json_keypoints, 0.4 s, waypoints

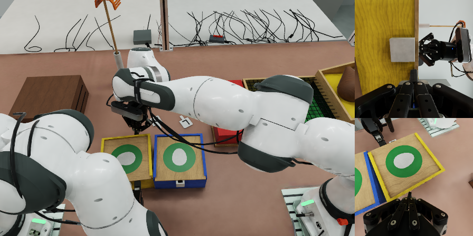R 325 144 82, -33 17 -93, 46 89 0, 0. L 108 131 86, 100 5 1, -1 0 100, 0. Camera -195 7 869, 60 -4 -80, -7 -100 0
{"right": {"points": [364.2, 123.7, 193.4, 320.1, 134.9, 81.9, 329.2, 152.7, 81.9]}, "left": {"points": [-11.9, 124.4, 84.5, 107.8, 130.6, 95.9, 108.1, 130.7, 75.9]}}

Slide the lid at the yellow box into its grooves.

{"right": {"points": [364.1, 123.9, 193.3, 320.0, 134.9, 81.8, 329.2, 152.9, 81.8]}, "left": {"points": [-27.8, 125.4, 91.2, 92.0, 131.4, 101.7, 92.1, 131.3, 81.5]}}
